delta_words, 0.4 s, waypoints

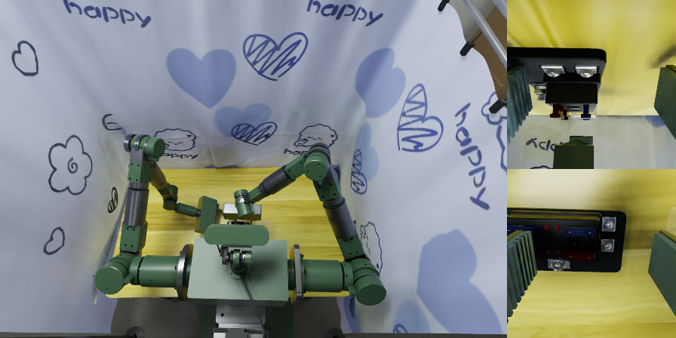R -51 1195 428, -1 100 1, 100 1 -3, 62. L -121 1231 441, 80 60 -3, 3 0 100, 66. Camera 1252, 0 86 50, 100 1 0

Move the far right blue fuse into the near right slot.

R left 4 down 2 close 31 L right 0 tipaway 0 open 1
